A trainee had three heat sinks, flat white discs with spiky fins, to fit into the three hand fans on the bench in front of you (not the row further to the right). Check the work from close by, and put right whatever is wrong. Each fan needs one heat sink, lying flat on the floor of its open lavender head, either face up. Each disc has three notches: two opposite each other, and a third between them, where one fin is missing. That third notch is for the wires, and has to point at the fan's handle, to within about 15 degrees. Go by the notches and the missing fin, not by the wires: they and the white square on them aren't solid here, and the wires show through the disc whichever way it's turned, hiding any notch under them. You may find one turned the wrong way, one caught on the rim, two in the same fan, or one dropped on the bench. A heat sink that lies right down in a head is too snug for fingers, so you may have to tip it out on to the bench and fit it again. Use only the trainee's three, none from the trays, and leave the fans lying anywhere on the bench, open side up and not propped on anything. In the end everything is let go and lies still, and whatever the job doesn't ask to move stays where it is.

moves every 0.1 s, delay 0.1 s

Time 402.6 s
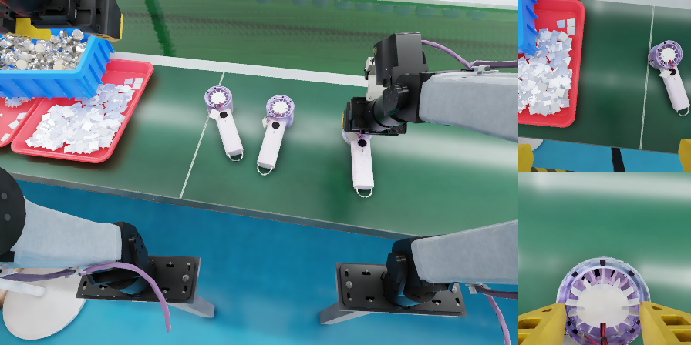C560 R555624352504584554600500492045 L436566346501589545600501495090

R500501496
R500501496
R500501497
R500501498
hold
R500500499499500501514
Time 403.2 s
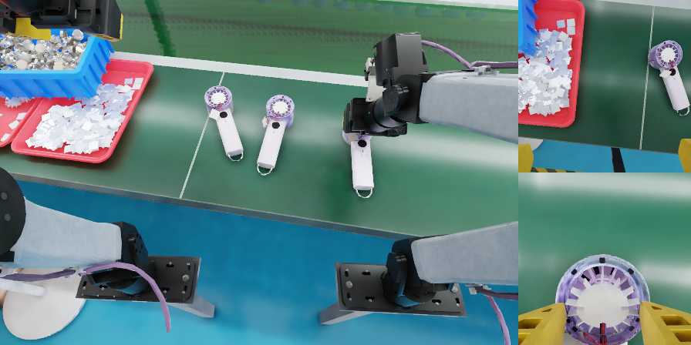C560 R555624351504585553600500492045 L436566346501589545600501495090

R500500499499500501510
R500500500500500501506
hold
hold
hold
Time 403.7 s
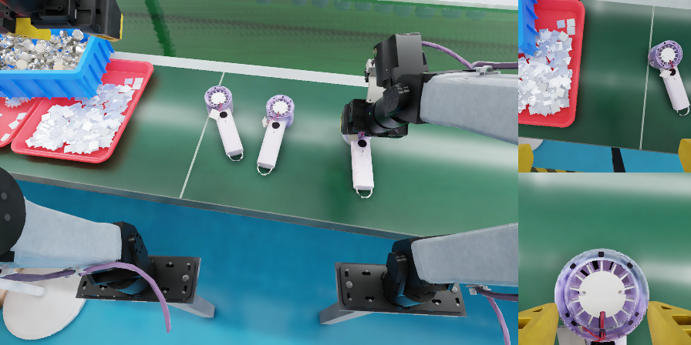C560 R555624350504585552600500492056 L436566346501589545600501495090

R499495500
R499489500
R499473498500499500505
R498458498501499500505
R498437503503499501518
R498426506505500501516
R498445504504500501509
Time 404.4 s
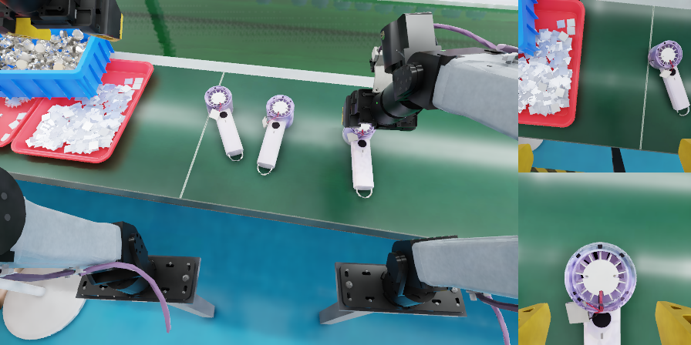C560 R555610349504586551600500492075 L436566346501589545600501495090

R499470500
R499491497
R499493501
R498490506503500501500
R498489508504500501500
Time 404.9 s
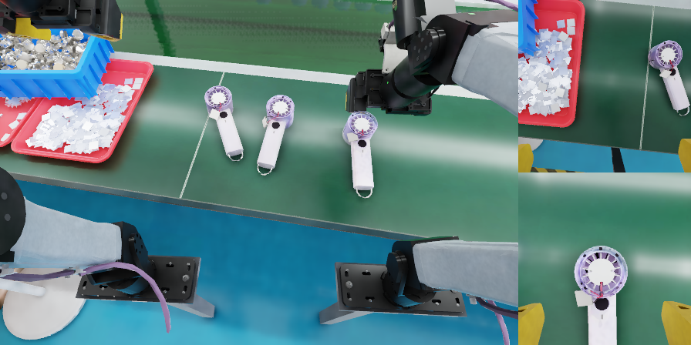C560 R555605347505587548600499492075 L436566346501589545600501495090

R498489509505500501500
R498490508504500501500
R498492507504500501500
R499494506503500501500
R499496504
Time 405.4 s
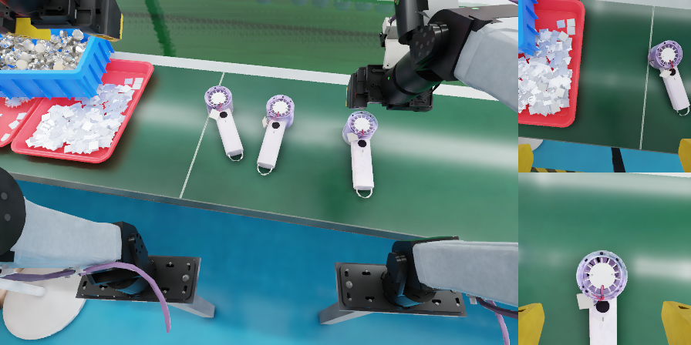C560 R555603348504586550600500492075 L436566346501589545600501495090

R499497504
R500498504
R500498503
R500499502
hold
